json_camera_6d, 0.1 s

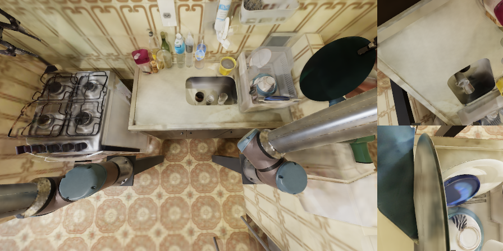R 737 -315 443, -28 21 94, -96 -8 -27, 6. L -529 -272 360, 74 20 64, 37 -92 -14, 49. Camera 857, 1 -24 -97
{"right": {"position": [0.737, -0.315, 0.443], "rotation": [-0.024, 0.975, -0.221, -0.961, -0.084, -0.265], "gripper": 0.006}, "left": {"position": [-0.529, -0.272, 0.360], "rotation": [-0.563, -0.338, 0.754, 0.369, -0.919, -0.137], "gripper": 0.049}}

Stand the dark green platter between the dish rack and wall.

{"right": {"position": [0.738, -0.304, 0.492], "rotation": [-0.025, 0.973, -0.230, -0.960, -0.087, -0.264], "gripper": 0.000}, "left": {"position": [-0.529, -0.272, 0.360], "rotation": [-0.563, -0.339, 0.754, 0.369, -0.919, -0.138], "gripper": 0.050}}
